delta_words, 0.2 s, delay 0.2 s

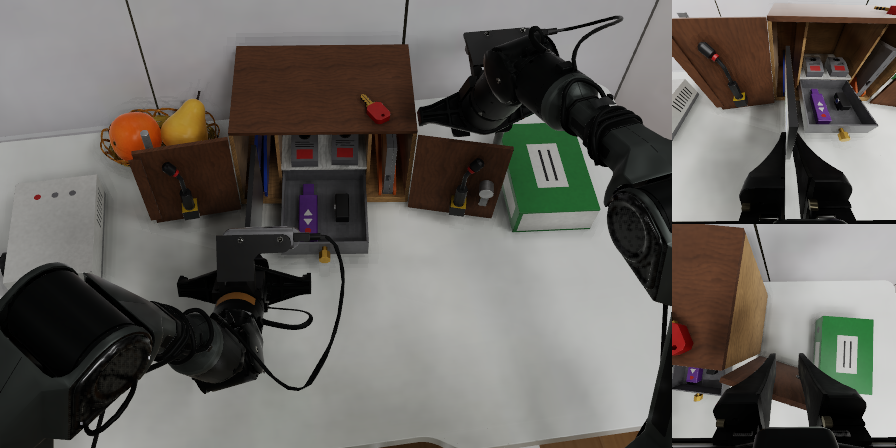R 182 710 647, -6 90 43, 99 1 13, 28. L -113 790 485, 0 50 86, 100 -1 1, 7. Camera 869, 0 83 56, 100 0 0

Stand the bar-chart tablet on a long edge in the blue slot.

R right 0 tipaway 0 L right 2 up 2 away 12 tipaway 1 cw 1 tipleft 1 close 7
